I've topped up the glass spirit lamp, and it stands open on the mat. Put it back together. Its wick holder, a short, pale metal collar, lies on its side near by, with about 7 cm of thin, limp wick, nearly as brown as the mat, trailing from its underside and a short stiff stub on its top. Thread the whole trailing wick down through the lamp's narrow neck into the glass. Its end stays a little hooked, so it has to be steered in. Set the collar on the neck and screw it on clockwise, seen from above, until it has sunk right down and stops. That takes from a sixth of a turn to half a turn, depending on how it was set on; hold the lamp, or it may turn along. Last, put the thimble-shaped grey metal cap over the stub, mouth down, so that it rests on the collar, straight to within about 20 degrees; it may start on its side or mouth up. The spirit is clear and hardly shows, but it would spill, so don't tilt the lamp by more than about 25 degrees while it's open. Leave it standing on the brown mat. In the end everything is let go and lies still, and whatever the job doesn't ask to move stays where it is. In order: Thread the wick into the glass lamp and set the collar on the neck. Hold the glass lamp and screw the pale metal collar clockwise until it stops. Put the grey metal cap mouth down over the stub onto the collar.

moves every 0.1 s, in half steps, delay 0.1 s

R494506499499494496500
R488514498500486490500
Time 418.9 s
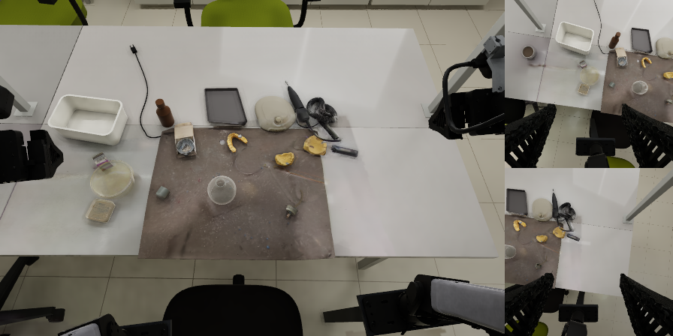C562 R590605329494589546599501511094 L413603308494588548599500513094

R471530491497470481491
R454538486498454473491
R440536480501442468489
R439534478504436464493
R439534480504434464489
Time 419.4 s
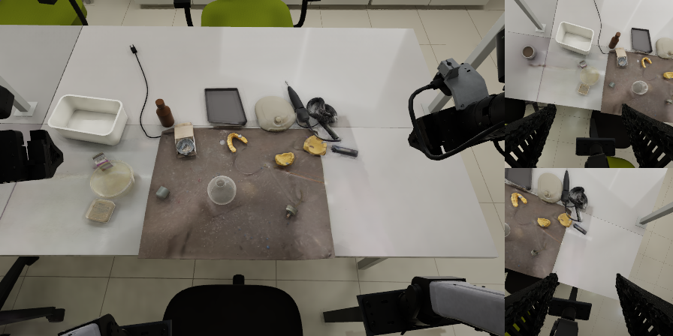C562 R581613327493592539593493535081 L413603308494588548599500513094

R440538482502432462492
R440538484502432464490
R440538482504432464493
R440540482504432464491
R440542482502432464494
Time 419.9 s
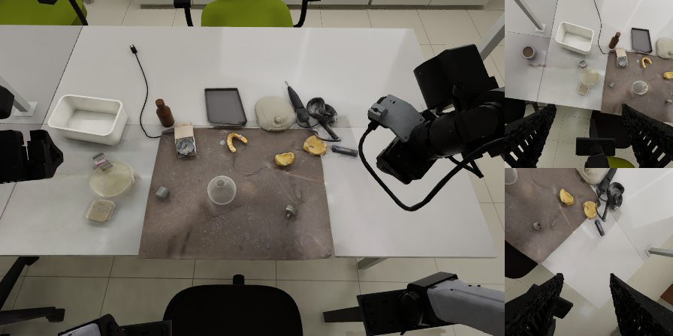C562 R566623321494594533565478573065 L413603308494588548599500513094

R440542484502432466494
R438546486500434465500
R438552486498434463500
R436554485498432463500
R438552486498432463500
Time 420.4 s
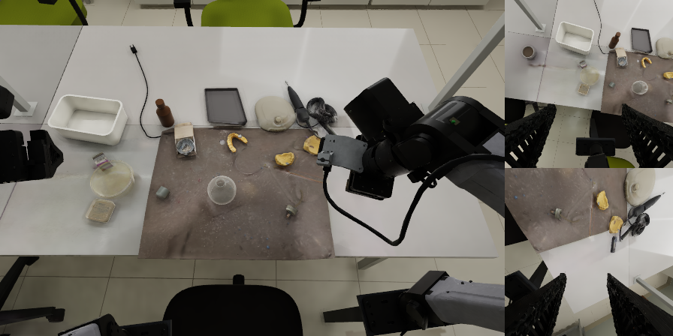C562 R551632316498596529521472594059 L413603308494588548599500513094

R438552484500432464500
R438552484498432463500
R438554482498430463500
R438554484498430463500
R438552486498430463500
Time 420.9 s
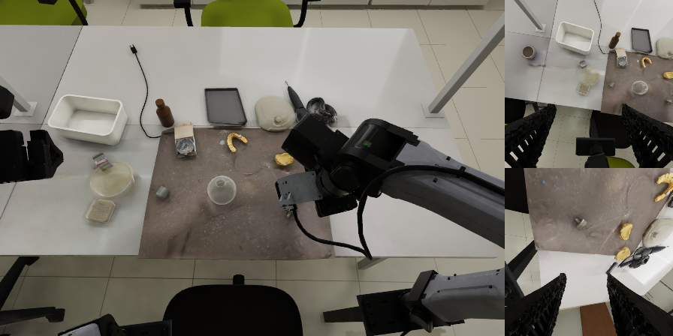C562 R536644311506596526472476593059 L413603308494588548599500513094

R439552490500430465500
R438550494501430468500
R445552503503430470500
R454558511503430472500
R475558518500438474500
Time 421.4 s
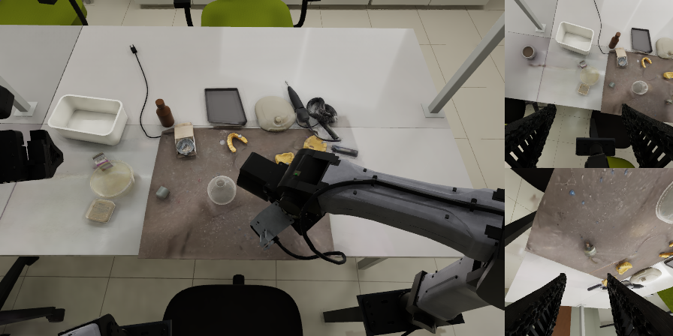C562 R524657308513595527432489573059 L413603308494588548599500513094

R497560520500446476500
R514550511498458475500
R524540504496468475500
R520522503497480481500
R518514501498488486500
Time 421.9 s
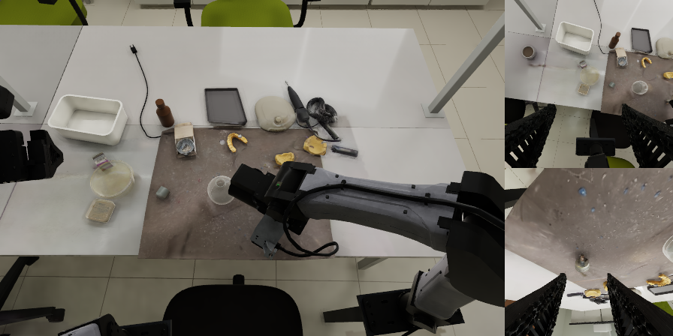C562 R521666309514595529414497552059 L413603308494588548599500513094

R521510497498492488500
R521510497498494488500
R521510497498496488500
R521508497498496488500
R519508497498498488500
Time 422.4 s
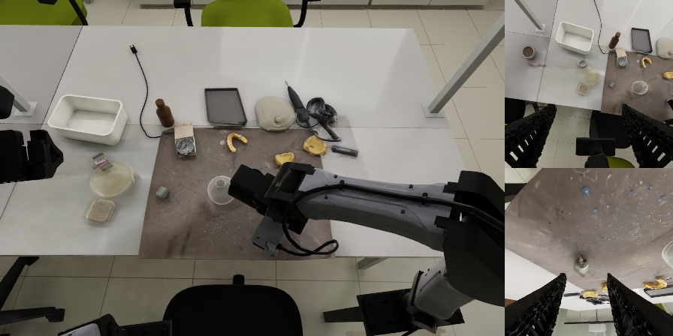C562 R521667310514594530412498548059 L413603308494588548599500513094

R517506497498498489500
R515504494497500491500
R513500494499500494500
R511500496
R507500495
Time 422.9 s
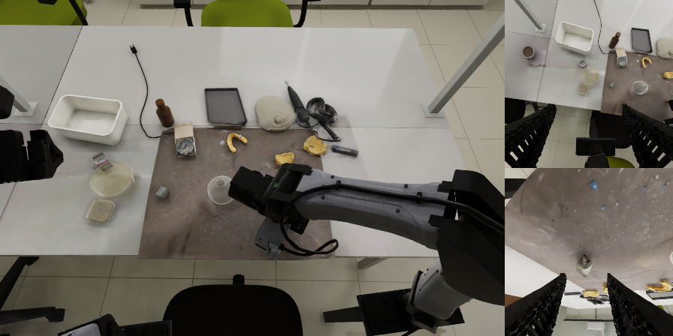C562 R523668310518594530412502547059 L413603308494588548599500513094

hold
hold
hold
hold
R496514510503504505500
R493530517507506507500
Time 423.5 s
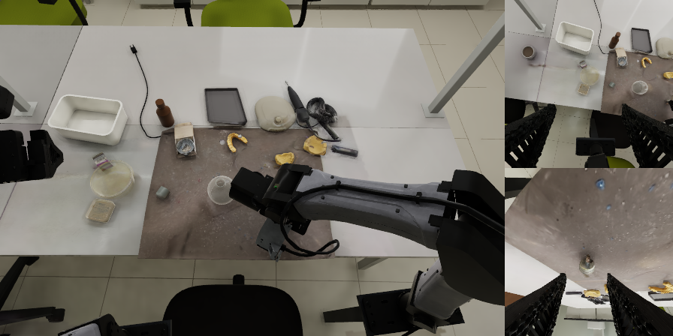C562 R524668309519594529412503547059 L413603308494588548599500513094

R494544521507506507500
R491552529507506507500
R491542527505504507500
R492530521505502507500
R487514516505500507500
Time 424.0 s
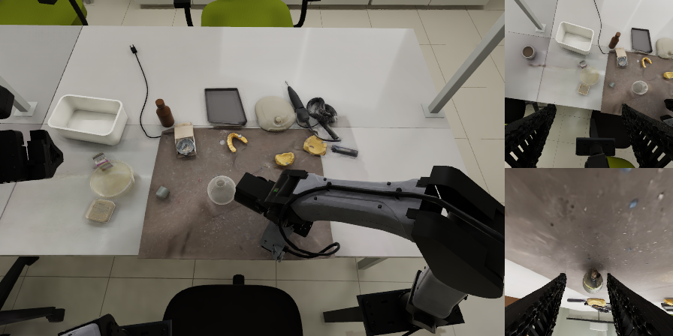C562 R527676310522593529413506550059 L413603308494588548599500513094

R486506514505500507500
R483504515505500507494
R484504513503500507494
R484504513503500507488
R484502513503500507488
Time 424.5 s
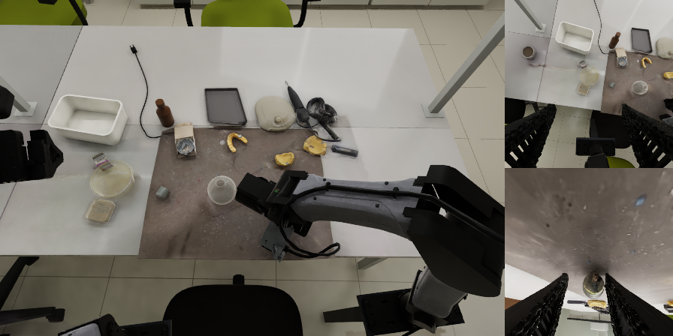C562 R527677311522593529414505550051 L413603308494588548599500513094

R484500512503498507488
R488500508503498505488
R491498507501500504488
R493498503502500502488
R498498502500500500488
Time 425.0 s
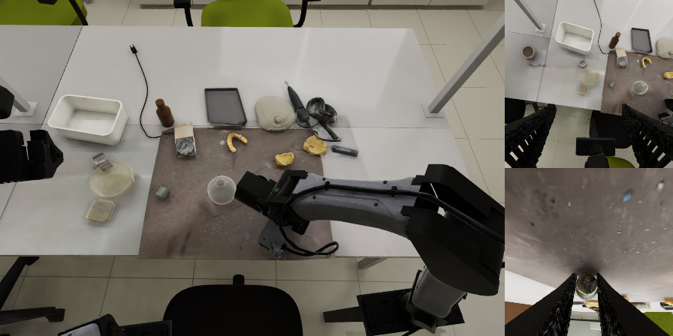C562 R526678312520593530413502550029 L413603308494588548599500513094

R498498500500500500488
R498498500500500500488
R498498500500500500494
R498498500500500500494
R498498500500500500494
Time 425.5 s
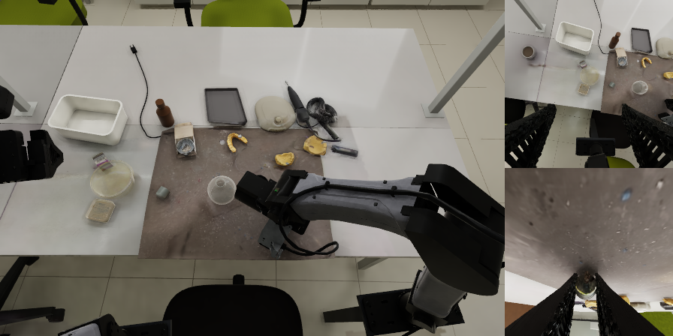C562 R526678312520593530413502550027 L413603308494588548599500513094

R498498500500500500504
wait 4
R501488496499504506500 L510504512505510497500
R501476492498508512500 L521510522509520493500
R491448494500518526500 L537524535512540490487
R482420497501530543500 L551530545518558489487
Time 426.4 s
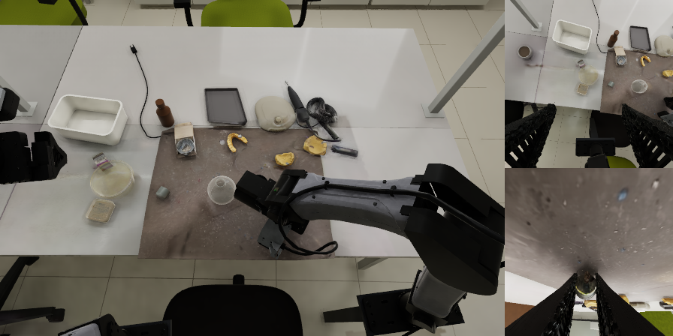C562 R525677313519593531414500551027 L415606309499588547600497507088

R469406503505540558500 L559534548522572489483
R456406507505546566500 L561534549524578490489
R446418507505550570500 L561534549524580490486
R437424512504550574500 L559538548522582489491
R430422519508552576500 L557544546520582489488
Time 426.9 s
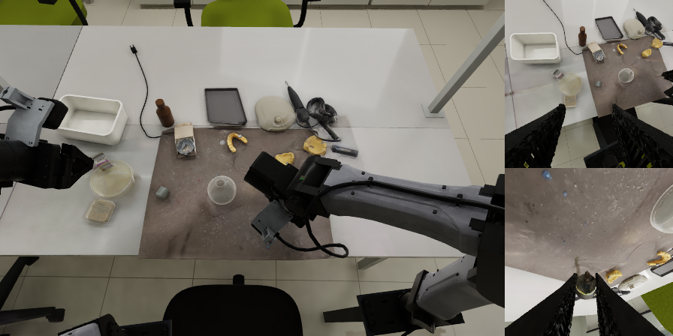C562 R521663314500594534430476567027 L424615315523585547595491470065

R425420522509552581500 L560546542520582489492
R425418524509552581500 L562544539520584489492
R427418524511552583500 L565544537520584487495
R429418523511552583500 L567546535519584485500
R432418521511552583500 L567542533519582485500
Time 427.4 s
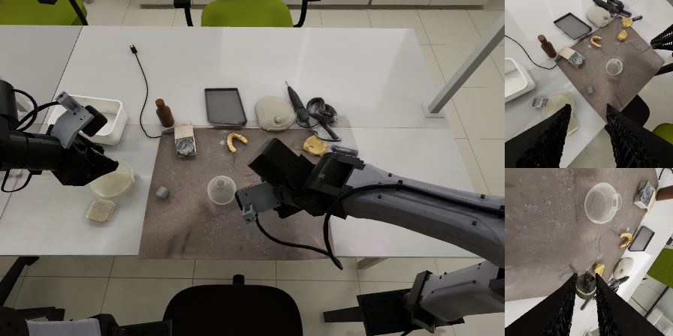C562 R512652319477587544468451581027 L432629323548581534570488430052

R434418521511552583500 L565534533521582485500
R434416521513552583500 L564526531521582483500
R437416524514554585500 L565530525517582483500
R441416529516556586500 L566538517513580482500
R442418529518556588500 L570546508511578482500
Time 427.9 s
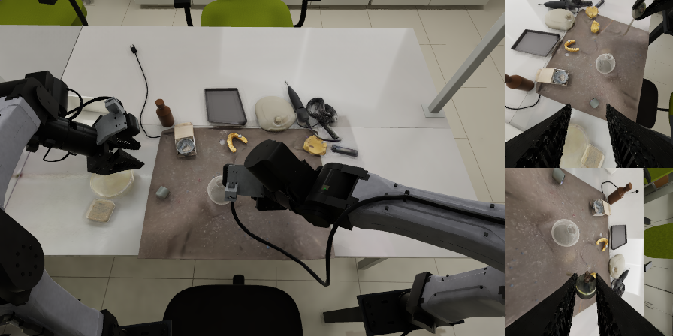C562 R501644323462573557512443581027 L441642332562577513528493404052

R444420529517556590500 L571550502511574482500
R446432530517556590500 L566546491509562481500
R449444528516558588500 L562540482505552483500
R451460526514558585500 L548522478501536484500
R455464525514556585500 L538508478498524486500
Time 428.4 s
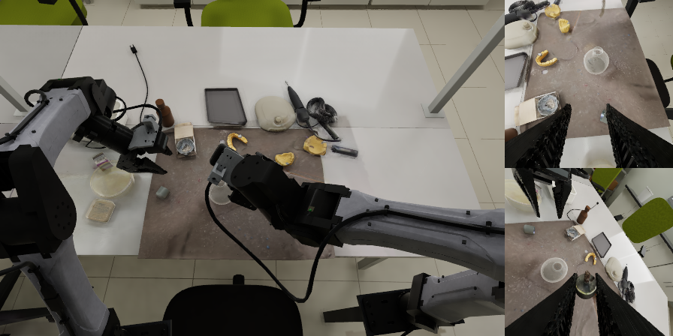C562 R490636327458549577561452563027 L452657335566574490484501401052

R460466524514556587500 L525494482496514487500
R462464522514554587500 L519488483492508487500
R465470516511548581500 L517488485490504488500
R463468514512540577500 L517488485490502488500
R472470508510528564500 L517486485488502488500
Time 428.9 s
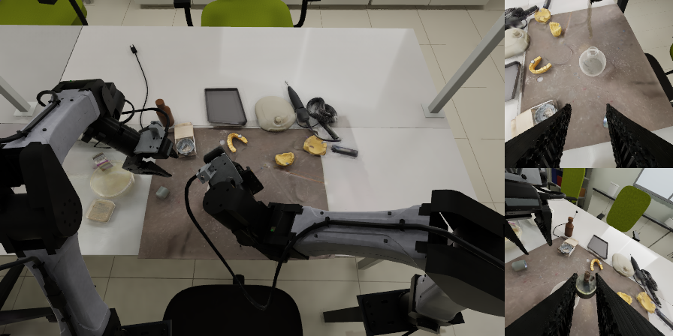C562 R484641329468534588586471542027 L453657334566574489479504402052

R481480503506518550500 L517486485488502488500
R488474500504512539500 L515488484489502490500
R490470500505508531500 L511490484489500494500
R490468498506506527500 L507492485492500497500
R490468498506504523500 L502494490494500499500
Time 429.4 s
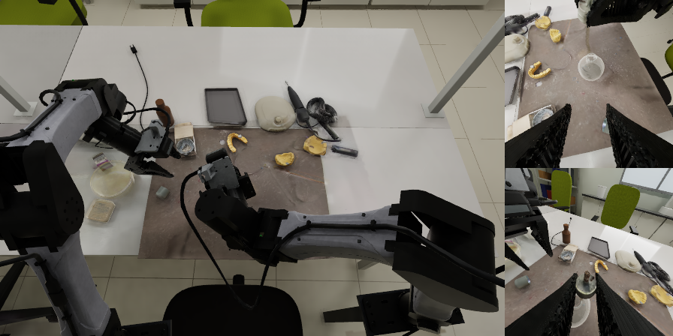C562 R483643330472529591593484534027 L455656333569571486478502402052

R490470498506502523500 L499498496
R490472498505502521500
R490476498505502519500
R494482499504502513500
R496488499503500509500
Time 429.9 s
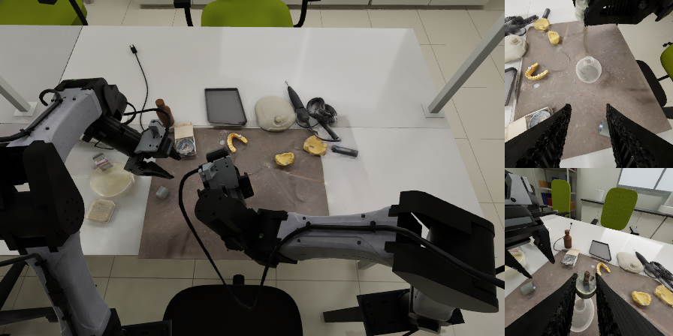C562 R481640330471525592594490532027 L455655332570570484478500402052

R500496500
hold
R502504500
R502506498
R502506498
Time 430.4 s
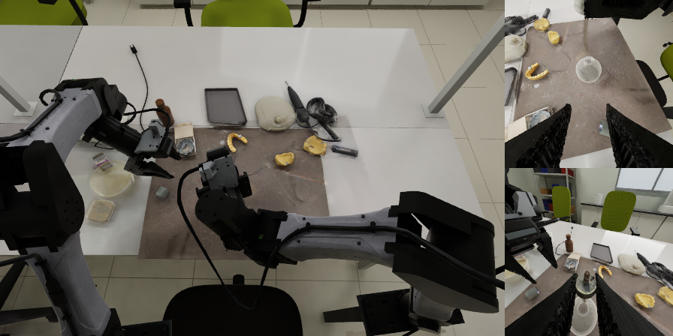C562 R481638330470523593595493532027 L455656332570570484478500402052

R502506498
R502506498
R502506500
R502506500
R502506498
R501512494
R500518490500500500500
R500524490500500498500
R497526491
R501520496
R500510500
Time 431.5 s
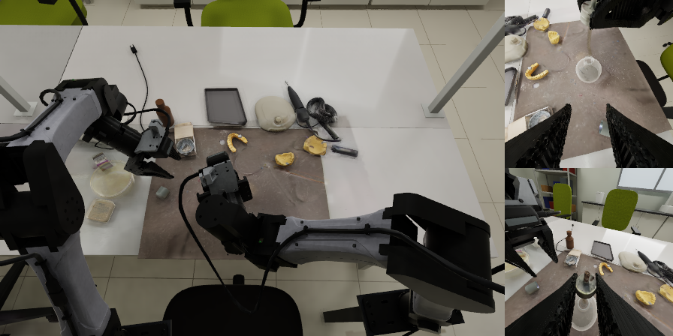C562 R481642328470524592594492533027 L455656332570570484478500402052

hold
hold
hold
hold
hold
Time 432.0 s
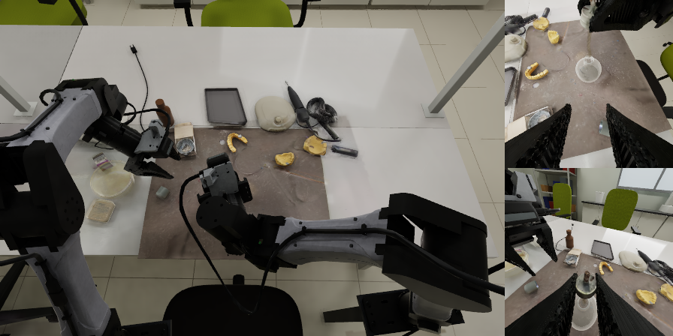C562 R481643328470524592594492533027 L455656332569570484478500402052

hold
hold
hold
hold
hold
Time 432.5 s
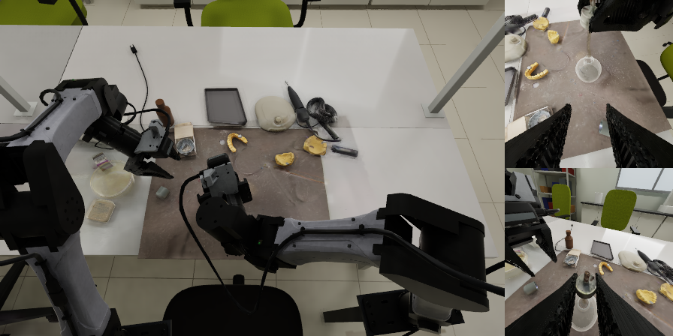C562 R481643328470523593594492532027 L455656332569570484478500402052

R496500501
R492500501
R490506500
R489508502499500504500
R491510503
R493510503501500508500
R495518503503500509500
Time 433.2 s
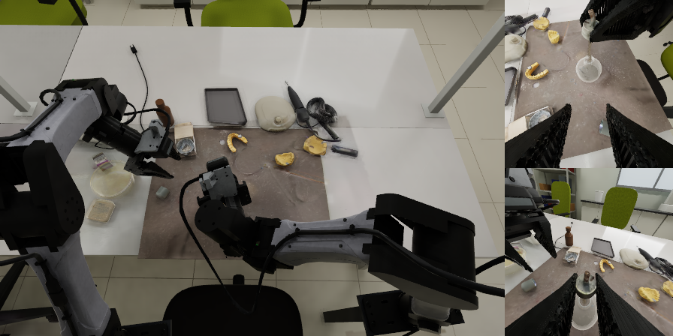C562 R480646328471524593594492532027 L455656332569570484478500402052

R497528504503500507500
R504542503
R506548503
R506542503500500500500
R506536503500500498500
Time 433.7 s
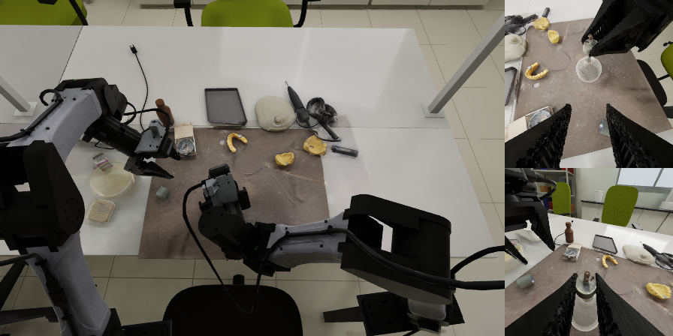C562 R480654329470523593595494532027 L455656332569570484478500402052

R506526503
R506520503500500498500
R506512503
R506506503
R506504503
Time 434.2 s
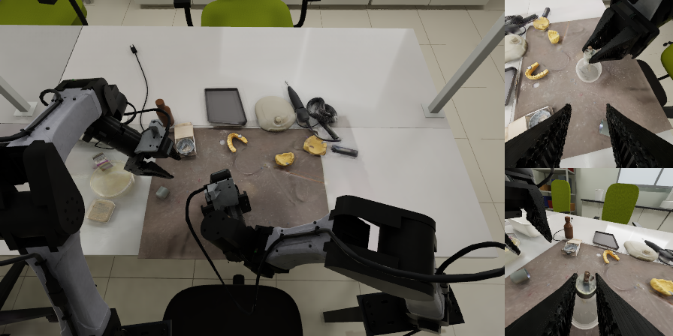C562 R480658328470523593595493532027 L455656332569570484478500402051

R506506503
R506506503
R504506503
R503504505
R502502502
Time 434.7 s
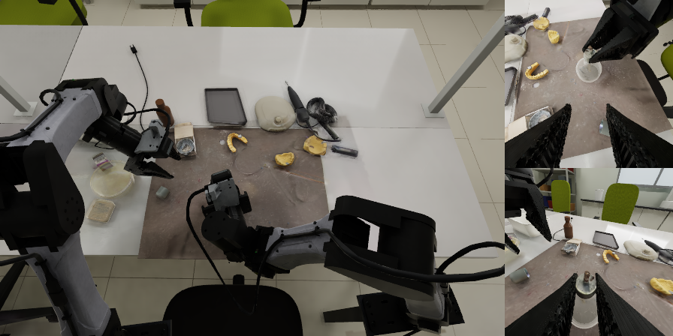C562 R481659328470523593595493532027 L455656332569570484478500402051

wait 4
R500502502
R499502504500500502500
R499506504
R499508504
R499510504
R500510502
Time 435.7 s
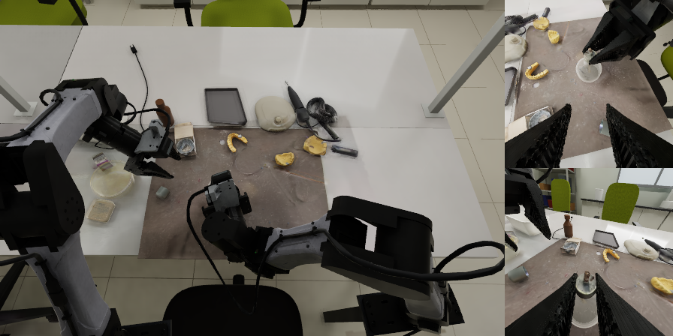C562 R481660328470523593594493532027 L455656332569570484478500402051

R500510502
R500510502
R500508502
R500502502
R500500502
